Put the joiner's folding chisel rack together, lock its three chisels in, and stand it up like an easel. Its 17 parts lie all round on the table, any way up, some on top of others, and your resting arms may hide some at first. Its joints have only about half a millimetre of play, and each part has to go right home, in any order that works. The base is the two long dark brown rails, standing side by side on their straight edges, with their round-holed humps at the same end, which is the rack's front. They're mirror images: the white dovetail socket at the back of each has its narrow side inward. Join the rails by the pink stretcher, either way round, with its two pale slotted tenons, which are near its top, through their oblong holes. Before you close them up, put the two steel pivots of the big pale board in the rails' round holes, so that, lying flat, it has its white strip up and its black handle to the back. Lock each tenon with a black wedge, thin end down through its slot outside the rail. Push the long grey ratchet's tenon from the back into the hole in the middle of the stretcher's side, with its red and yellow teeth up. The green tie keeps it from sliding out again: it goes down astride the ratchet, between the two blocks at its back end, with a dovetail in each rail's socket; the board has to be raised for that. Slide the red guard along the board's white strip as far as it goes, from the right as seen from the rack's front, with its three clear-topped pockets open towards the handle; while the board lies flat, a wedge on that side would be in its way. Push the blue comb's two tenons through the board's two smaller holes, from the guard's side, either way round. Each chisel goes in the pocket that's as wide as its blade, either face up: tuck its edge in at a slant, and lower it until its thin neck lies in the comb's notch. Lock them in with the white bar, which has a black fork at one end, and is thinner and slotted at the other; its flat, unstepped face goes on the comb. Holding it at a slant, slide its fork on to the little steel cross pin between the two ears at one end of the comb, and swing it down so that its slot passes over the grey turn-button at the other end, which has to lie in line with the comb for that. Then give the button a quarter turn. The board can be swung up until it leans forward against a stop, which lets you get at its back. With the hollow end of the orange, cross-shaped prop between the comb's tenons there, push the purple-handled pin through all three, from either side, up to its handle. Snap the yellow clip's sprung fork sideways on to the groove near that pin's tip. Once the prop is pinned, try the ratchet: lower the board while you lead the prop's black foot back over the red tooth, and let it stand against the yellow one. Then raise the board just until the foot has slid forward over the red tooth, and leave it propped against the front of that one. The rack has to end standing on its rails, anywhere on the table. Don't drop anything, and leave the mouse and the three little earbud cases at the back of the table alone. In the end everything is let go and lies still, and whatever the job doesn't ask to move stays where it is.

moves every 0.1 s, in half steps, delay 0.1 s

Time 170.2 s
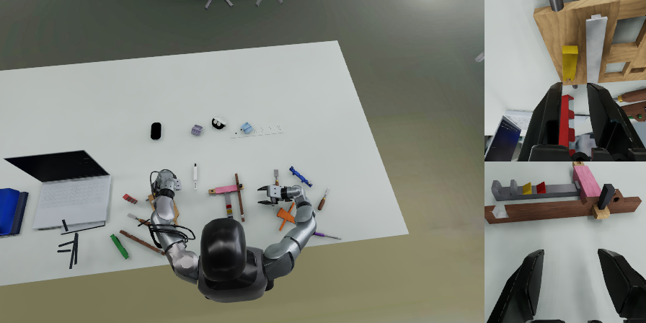C568 R512764307411546502501498600049e550715272 L395764309453587484529497404022e427704275

L484488507
L480484508504500504500
L480484508504500504500
L487488507
L486488505504500504500
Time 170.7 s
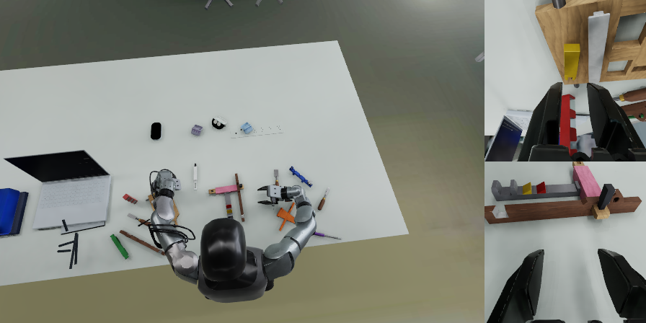C568 R512764307411546502501498600049e550715272 L395763310453587484528497404022e427704275

L486488505504500504500
L489488505
L487488507504498504500
L487488507504498504500
L487486507504500504500
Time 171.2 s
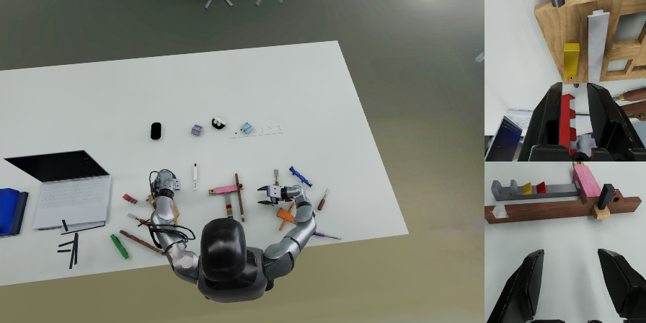C568 R512764307411546502501498600049e550715272 L394763310453587484528497404022e427704275

L489488505
L489488505
L487486507506498503500
L487486507506498503500
L488486508506498503500
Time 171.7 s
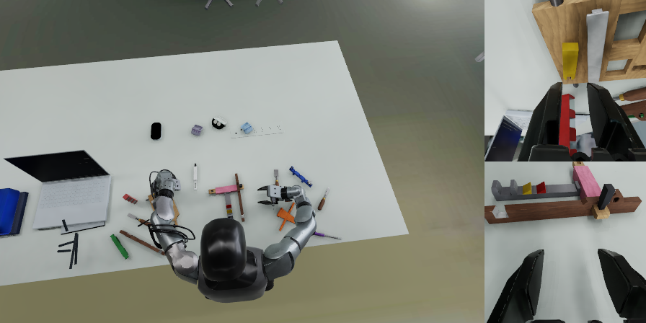C568 R512764307411546502501498600049e550715272 L394763309453587484528497404022e427704275

L490488510506500503500
L490488510506500503500
L490498510506500503500
L490508510
L488510508
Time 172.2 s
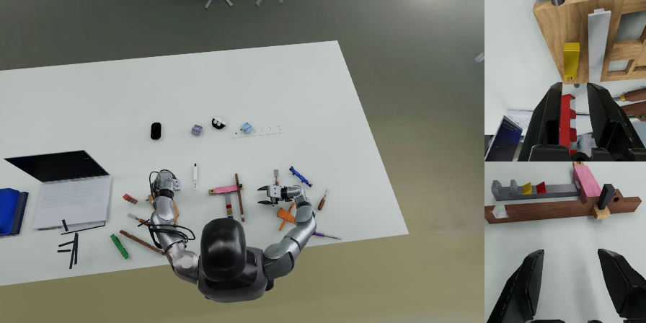C568 R512764307411546502501498600049e550715272 L394764309452586484527497404022e427705275

L488508511506498503500
L488504511506498503500
L488506508
L489504505
L489498505
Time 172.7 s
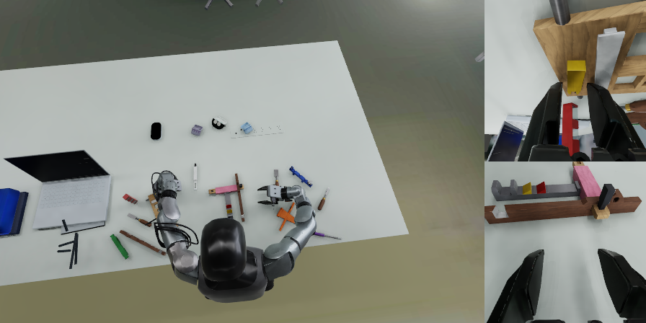C568 R512764307411546502501498600049e550715272 L394768310451586485527498404022e430710276

L490496504
L491496503
L493496501
L494496503
L493496501503498500478
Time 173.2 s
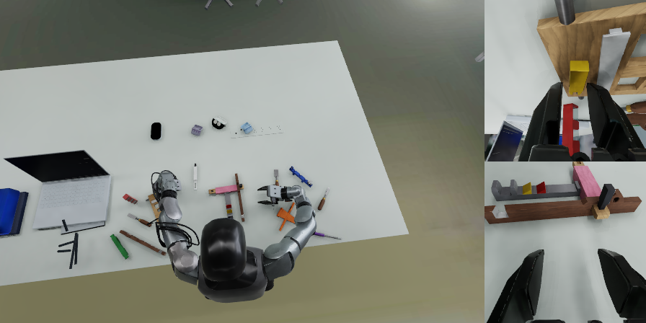C568 R512764307411546502501498600049e550715272 L394768311451586485528499404021e431711276

L494496503503500500478
L494496500500498500488
L494496500500498500488e504504502
L492494500501498501488
L496494501
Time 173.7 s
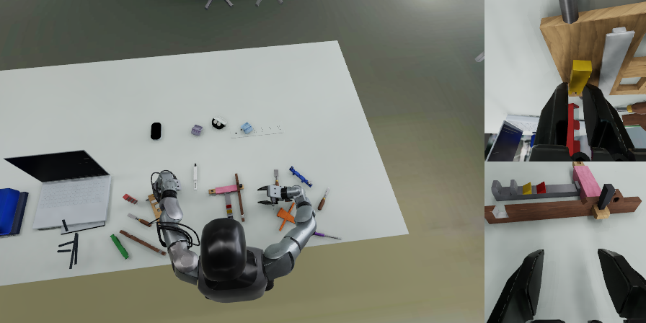C568 R512764307411546502501498600049e550715272 L393768311451586485528500404012e432711276

L496490501
L496490501
L494492503
L493490504
L493490504
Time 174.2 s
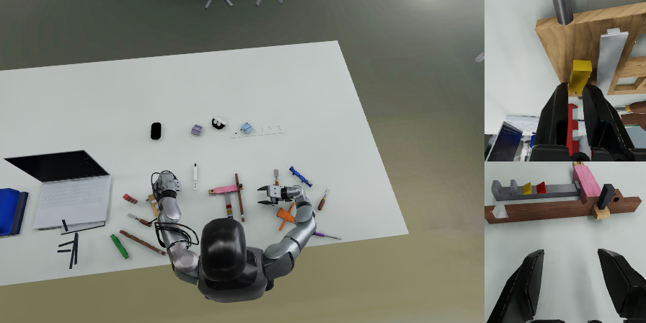C568 R512764307411546502501498600049e550715272 L394768310451586485528499404012e431710276

L491490505
L491490505
L490490504
L490492504
L490490504
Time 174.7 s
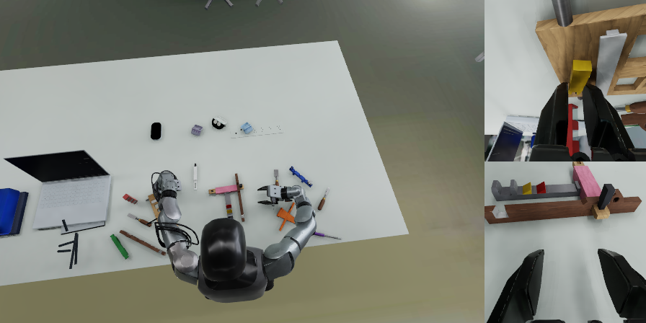C568 R512764307411546502501498600049e550715272 L394768310452586485527499404012e431710276

L490490504
L490490504
L491490505
L491490505
L493466504
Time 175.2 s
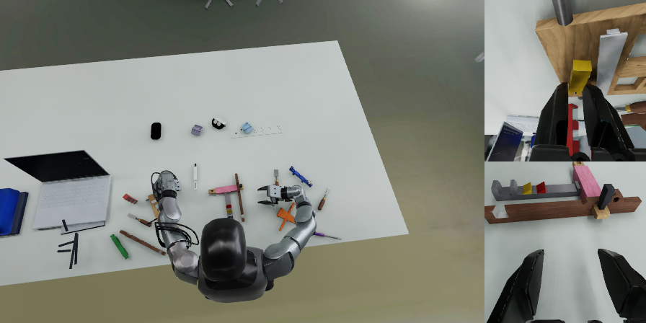C568 R512764307411546502501498600049e550715272 L394768310452586485527499404012e429707276

L493440501
L503412494503510500490
L513404488500522503490
L519416474498534504490
L536442474497546503490
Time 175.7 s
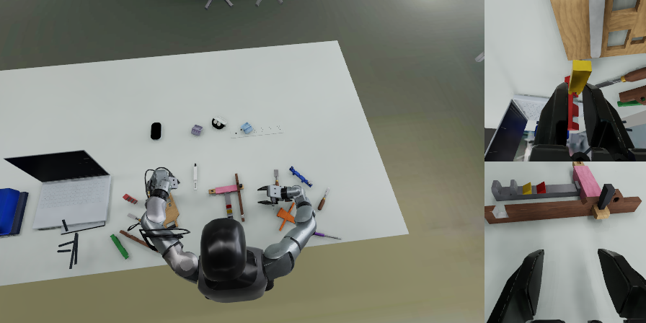C568 R512764307411546502501498600049e550715272 L395751309451587491519501402012e420694270

L535464470499548501490
L536476471500550503490
L538486473501550501490
L539490477501552501490
L540494479503552503490
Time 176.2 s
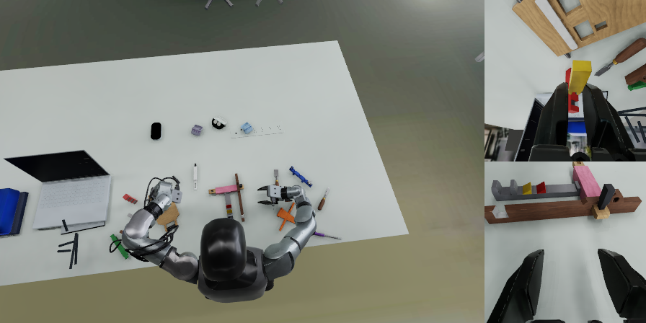C568 R512764307411546502501498600049e550715272 L402745300451587506486499401012e413685258

L542496480503552503490
L542498480504552502490
L542500480503552500490
L547506480503552500490
L551512482504552502490
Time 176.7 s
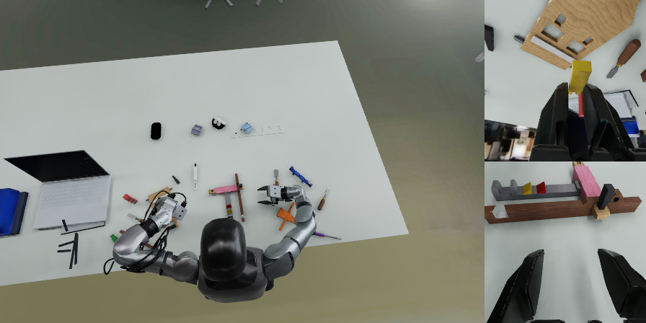C568 R512764307411546502501498600049e550715272 L409746294455587522455499411012e409685249

L560526488504548502490
L564540492503542503490
L555536497504532502490
L549540506506522500490e507528545
L546544511507516499490e513540554
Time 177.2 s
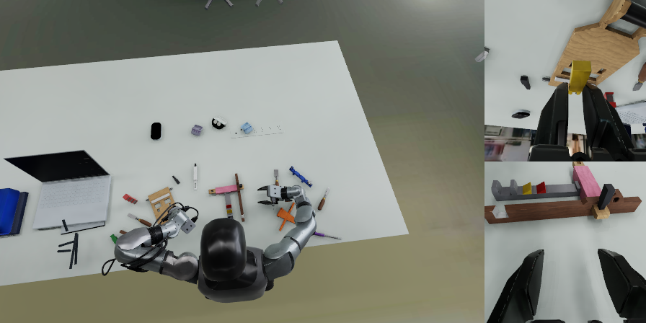C568 R512764307411546502501498600049e550715272 L422755289463587533430497429012e410688253

L550544519509514497490
L537526528513508499490
L519526520508504500490
L507524516508502500490
L502524511506502500490
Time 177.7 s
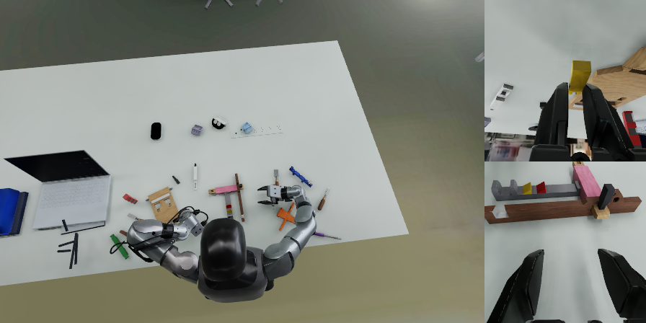C568 R512764307411546502501498600049e550715272 L430765290467587536424499435012e413696262

L502520511506502500490
L502516511
L502510511e499516496
L501508510e497514494
L500508511
